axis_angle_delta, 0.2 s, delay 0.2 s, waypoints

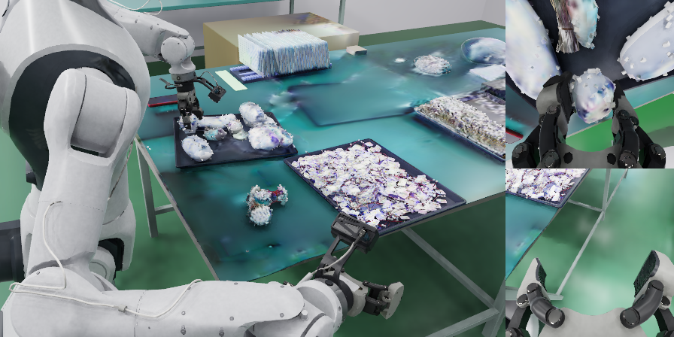R 383 -495 124, 85 39 -34, 42 -91 0, 121. L 319 358 63, 7 -8 -99, -59 -81 3, 46. Camera -28 -928 690, 35 78 -52, 91 -40 0

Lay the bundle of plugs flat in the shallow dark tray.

right position: 0.0 0.0 -0.1; rotation: 0.60 -0.68 -0.42 0.5
left position: -0.3 0.0 -1.9; rotation: 0.27 0.90 -0.35 0.6; gripper: 5.6
